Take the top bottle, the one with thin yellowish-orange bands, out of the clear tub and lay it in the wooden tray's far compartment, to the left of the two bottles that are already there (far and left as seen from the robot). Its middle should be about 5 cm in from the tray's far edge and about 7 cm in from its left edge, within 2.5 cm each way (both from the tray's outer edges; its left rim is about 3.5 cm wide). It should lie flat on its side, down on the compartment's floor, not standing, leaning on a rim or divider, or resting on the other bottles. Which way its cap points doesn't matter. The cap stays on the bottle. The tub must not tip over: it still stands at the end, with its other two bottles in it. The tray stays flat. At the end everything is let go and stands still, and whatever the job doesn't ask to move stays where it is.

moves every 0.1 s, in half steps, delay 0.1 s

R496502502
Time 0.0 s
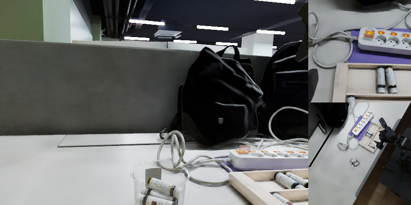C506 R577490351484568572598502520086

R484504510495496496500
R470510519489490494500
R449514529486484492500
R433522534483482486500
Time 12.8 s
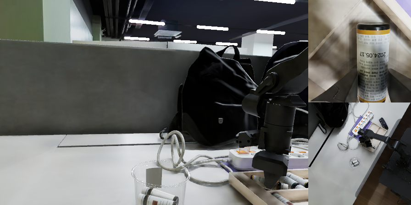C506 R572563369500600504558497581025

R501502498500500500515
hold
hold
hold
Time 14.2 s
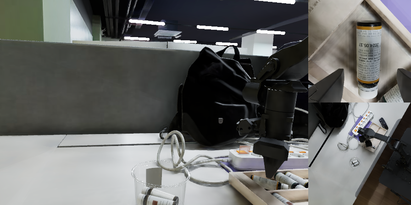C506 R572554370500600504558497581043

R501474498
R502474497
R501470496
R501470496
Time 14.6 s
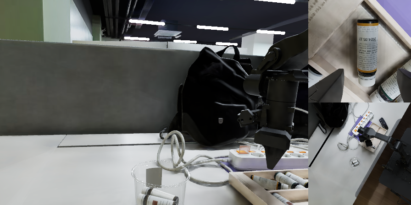C506 R572549369500600504558497581043

R502470494
R501470496
R499470494
R501476498
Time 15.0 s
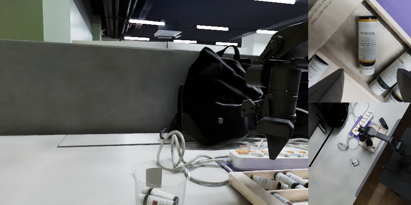C506 R572543368500600504558497581043

R500488500
hold
hold
hold
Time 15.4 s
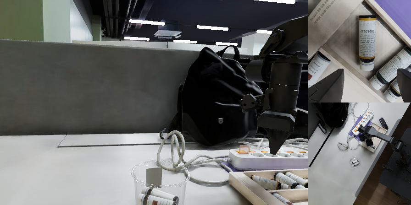C506 R572540368499600504558497581043

hold
hold
hold
hold
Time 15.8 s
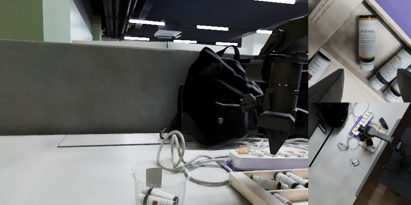C506 R572540368499600504558497581043

hold
hold
hold
hold
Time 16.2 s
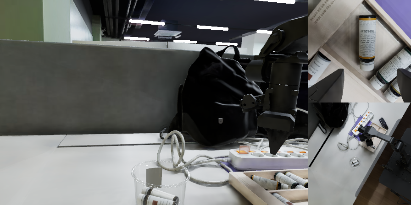C506 R572540368499600504558497581043

hold
hold
hold
hold
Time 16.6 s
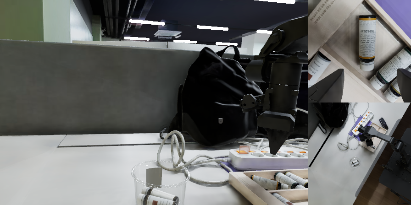C506 R572540368499600504558497581043

done
